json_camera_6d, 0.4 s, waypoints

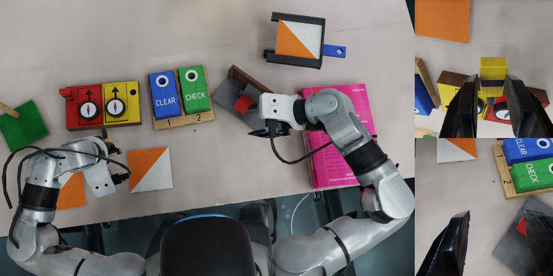R 93 -34 807, -76 11 64, 2 -98 20, 47. L -225 30 876, 7 -3 100, -96 28 8, 22. Camera 921, 0 -23 -97
{"right": {"position": [0.093, -0.034, 0.807], "rotation": [-0.655, -0.165, -0.738, 0.022, -0.980, 0.199], "gripper": 0.047}, "left": {"position": [-0.225, 0.030, 0.876], "rotation": [0.281, 0.960, 0.005, -0.957, 0.280, 0.076], "gripper": 0.022}}

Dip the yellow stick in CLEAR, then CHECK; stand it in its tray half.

{"right": {"position": [0.093, -0.034, 0.807], "rotation": [-0.655, -0.164, -0.738, 0.022, -0.980, 0.199], "gripper": 0.048}, "left": {"position": [-0.202, -0.010, 0.854], "rotation": [0.654, 0.732, -0.190, -0.672, 0.678, 0.298], "gripper": 0.008}}
